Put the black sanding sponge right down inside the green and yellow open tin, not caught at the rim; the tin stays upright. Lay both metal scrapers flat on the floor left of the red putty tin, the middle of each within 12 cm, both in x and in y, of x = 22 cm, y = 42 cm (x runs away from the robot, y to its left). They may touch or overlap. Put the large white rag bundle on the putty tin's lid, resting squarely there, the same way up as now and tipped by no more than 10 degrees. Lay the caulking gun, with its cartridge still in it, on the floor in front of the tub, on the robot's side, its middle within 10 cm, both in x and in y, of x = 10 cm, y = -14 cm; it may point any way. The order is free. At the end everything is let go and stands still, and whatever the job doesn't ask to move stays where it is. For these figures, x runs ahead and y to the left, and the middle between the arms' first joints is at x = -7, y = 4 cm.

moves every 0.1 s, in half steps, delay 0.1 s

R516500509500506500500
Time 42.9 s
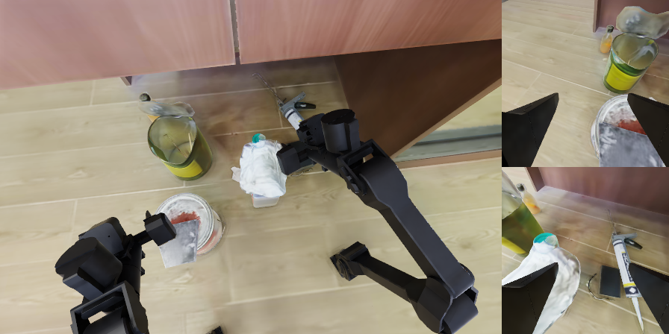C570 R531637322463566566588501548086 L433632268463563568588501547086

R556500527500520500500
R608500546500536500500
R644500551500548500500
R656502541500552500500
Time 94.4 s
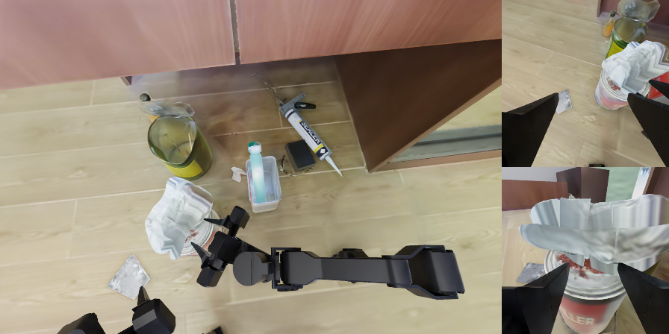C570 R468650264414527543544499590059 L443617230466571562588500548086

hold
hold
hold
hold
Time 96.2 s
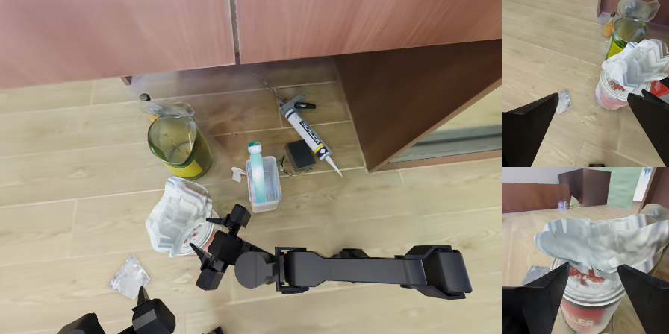C570 R469642263413527541542499591059 L443617230466571562588500548086

hold
hold
hold
hold
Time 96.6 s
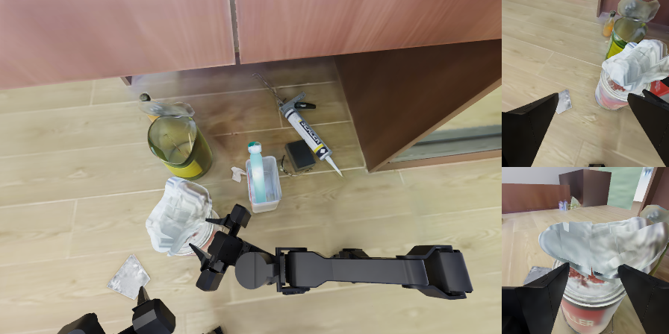C570 R469642263413527541542500591059 L443617230466571562588500548086

hold
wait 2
R505500499
R514496492500496500500
R518494489
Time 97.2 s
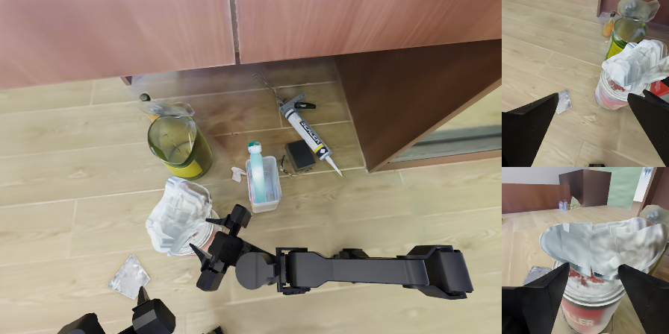C570 R470641262413527540542499591059 L443617230466571562588500548086

R510498494
R502500497
hold
hold
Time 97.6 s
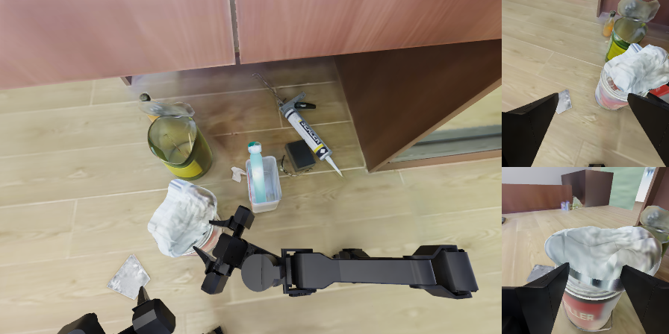C570 R471641261412527539540500591059 L443617230466571562588500548086

hold
hold
hold
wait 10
R506510497
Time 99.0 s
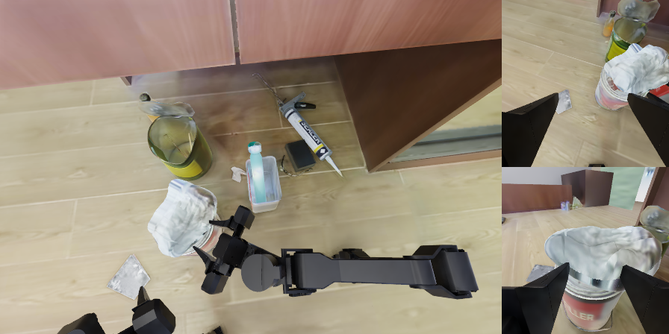C570 R472641261412527539541499591059 L443617230466571562588500548086

R515518495500496500500
R510512494
R512508495
R517506491
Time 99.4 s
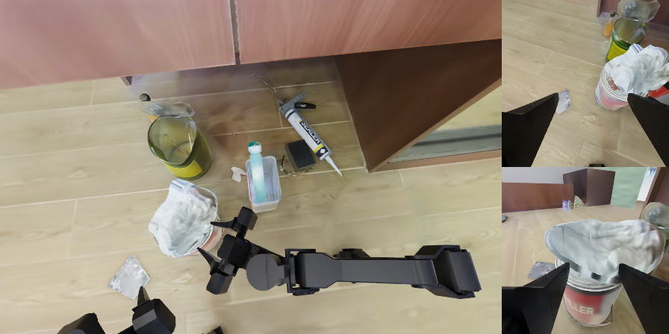C570 R474643261411527538539500592059 L443617230466571562588500548086

R521510491500498500500
R512506495
R511500497500498500526
R513500494500498500526
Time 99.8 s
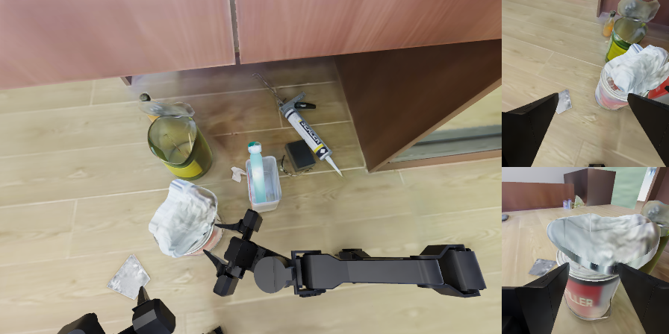C570 R477645259411527537538499592065 L443617230466571562588500548086

R516500493500498500514
R513502494
R513500494
R512500495500498500500
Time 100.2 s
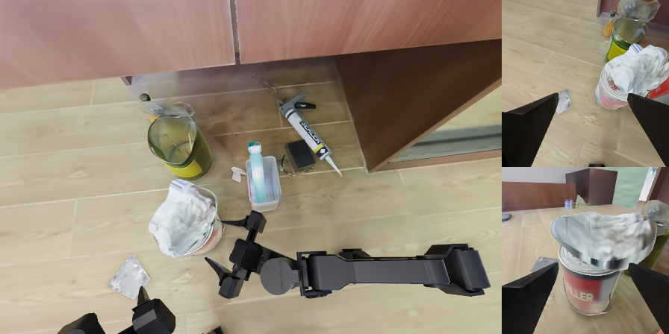C570 R479645258411527536537499593086 L443617230466571562588500548086

R511500497
R507498495
R507500495
R509500496500498500500
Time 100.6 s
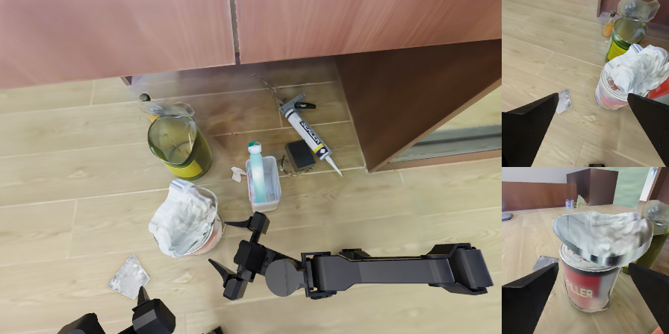C570 R481645257410527535536499593086 L443617230466571562588500548086

R509498496
R509500496
R507500495500498500500
R507502495
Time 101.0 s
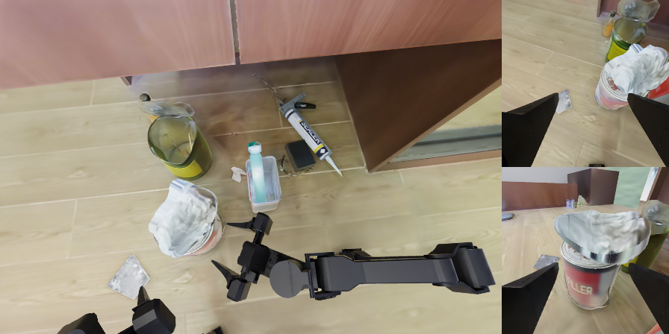C570 R483645257410527534536499593086 L443617230466571562588500548086

R509498496
R509500496500498500500
R509500496
R506500497
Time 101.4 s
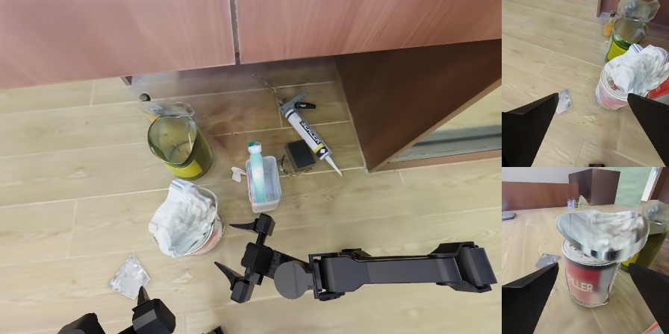C570 R485645256410527534535499594086 L443617230466571562588500548086

hold
hold
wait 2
L498500503498502499500
L492498514496506500500
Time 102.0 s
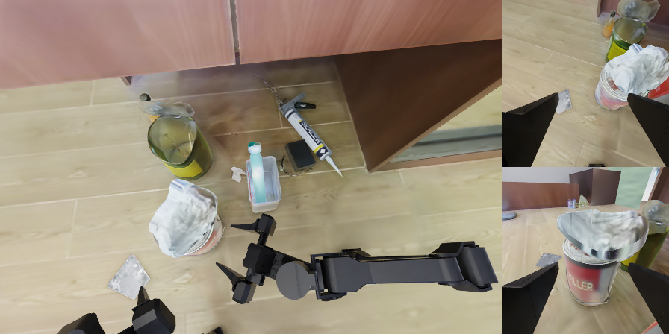C570 R485645256410527533534499594086 L443617230467571562588500548086

L485500530493514500500
L476500546490522501500
L468504560488530500500
L463512576486534501500
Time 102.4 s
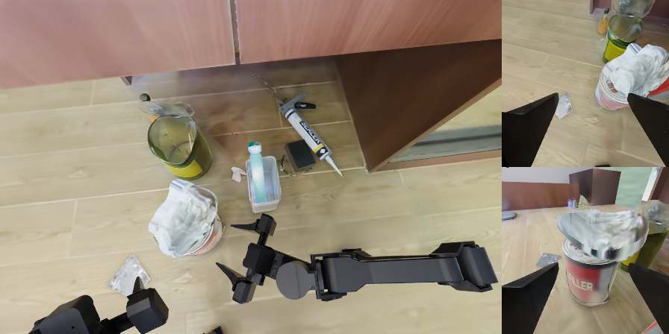C570 R485645256410527533534499594086 L439617237473575561593502538086

L464520587484540500500
L466528596486542501500
L464540602486544501500
L470550608486546501500
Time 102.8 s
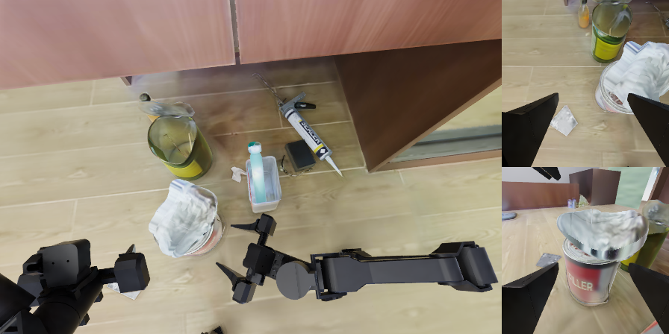C570 R485645256410527533534499594086 L431622255490581558599505511086

L476560606487546499500
L484566604488544500500
L491570596491542499500
L497572586492538498500
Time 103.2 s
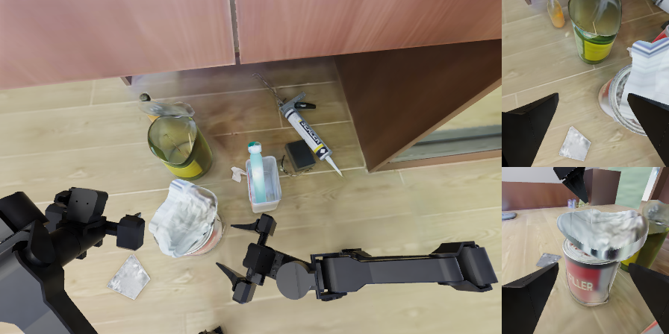C570 R485645256410527533534499594086 L427635276508586550598504479086

L501568574494534499500
L503560559496526500500
L506546542498520499500
L504526525498512499500
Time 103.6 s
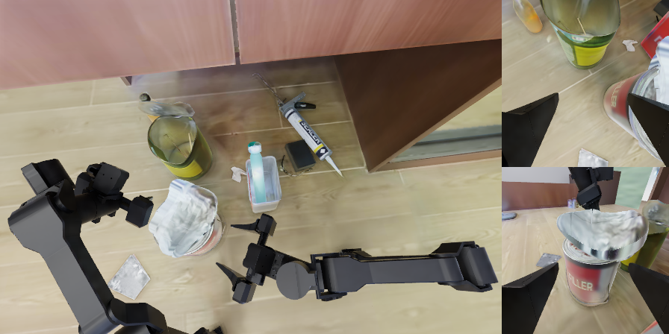C570 R485645256410527533534499594086 L427648289519588544591501458086

L503510511
hold
hold
hold
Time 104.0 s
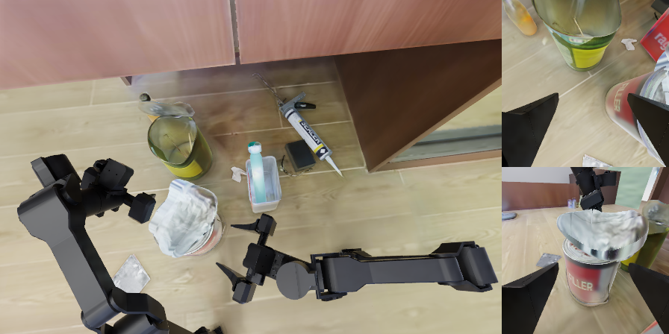C570 R485645256410527533534499594086 L428650292521588543589501455086

hold
R489500507500500500478 L504500498
R480500514500502500478 L507500495
R478500518500502500491 L509502496
R478500518500502500509 L509500496
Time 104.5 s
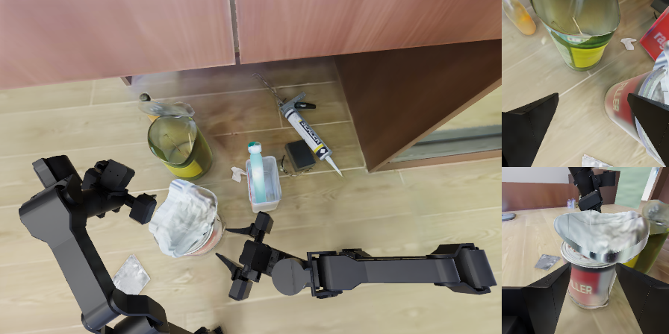C570 R483644258410527534535500593066 L429651291521588543589501455086

R477498519 L509500496497500501500
R476498518500504500500 L507500495
R480498514 L507500495
R481500517 L510500494
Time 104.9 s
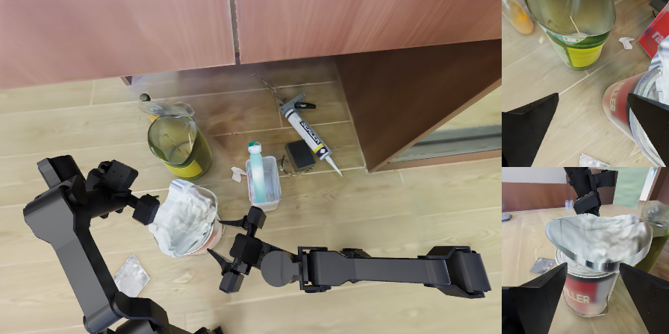C570 R479644261411527535537500593064 L430651290521589542589501455086

R479500516500502500500 L513498494
R480500514 L513500494
R486500508 L509500496
R493500505 L505492499
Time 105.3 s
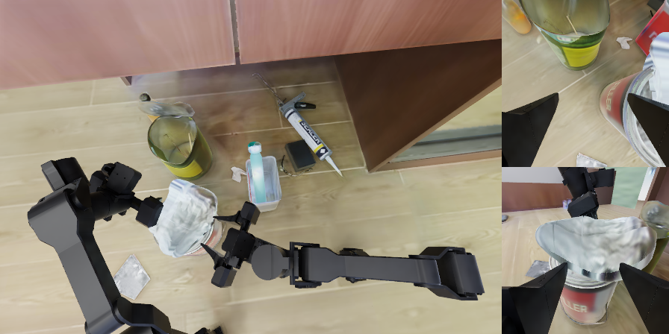C570 R475644264411527537539500592064 L432651289520589542589501455086

L505486499
L504482498503500502500
L504486498
L504488498
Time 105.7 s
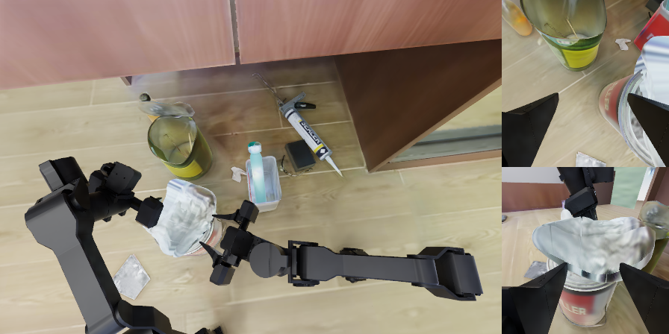C570 R474644265411527537538500592064 L433648289520588542589502455086

L501488498
L501486498502498501500
L503490499
L503492499
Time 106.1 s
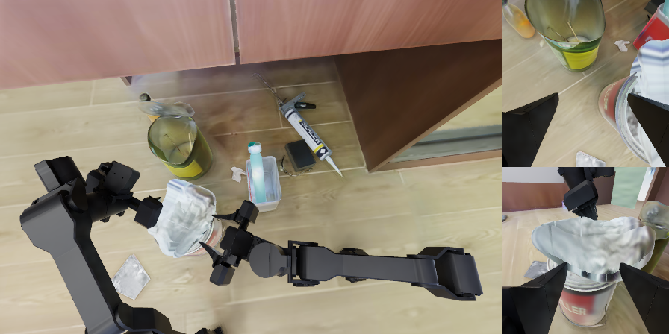C570 R474644265411527537538500592064 L433646288519588543590502456086

L503490499503500499500
L501492498
L501492498
L501492498
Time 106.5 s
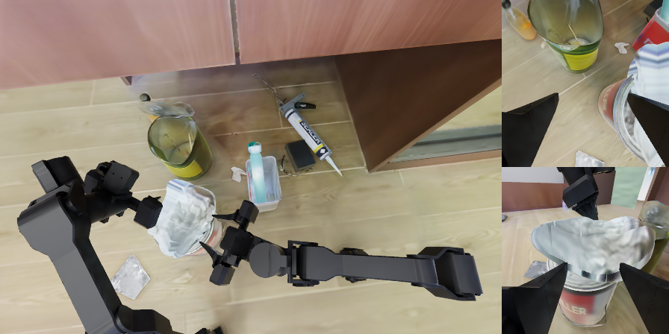C570 R474644265411527537538500592064 L434644288519588544590503456086

L503490499502500501500
L503492499
L503492499502498501500
L503490499
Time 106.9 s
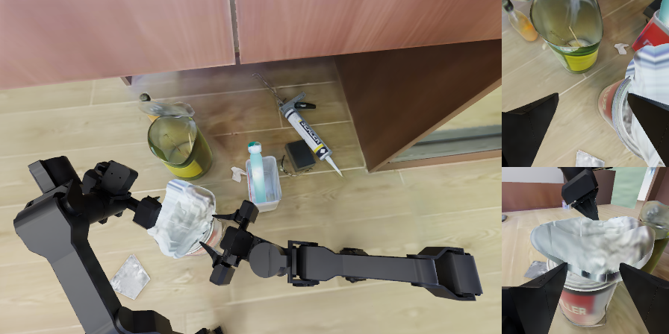C570 R474644265411527537538500592064 L434643288519587545590503456086

L503490499
L501492498
hold
hold
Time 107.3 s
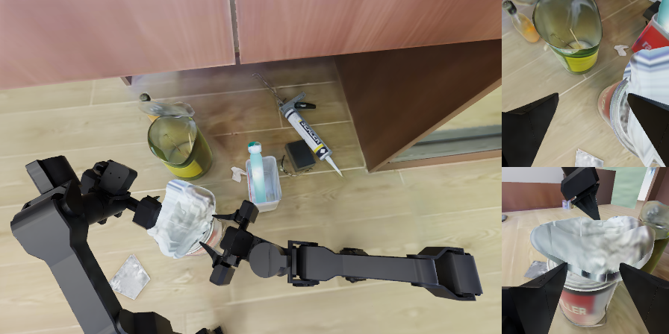C570 R474644264411527537538500592064 L434641288518587546590504457086

hold
hold
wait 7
L504498498
L507496495
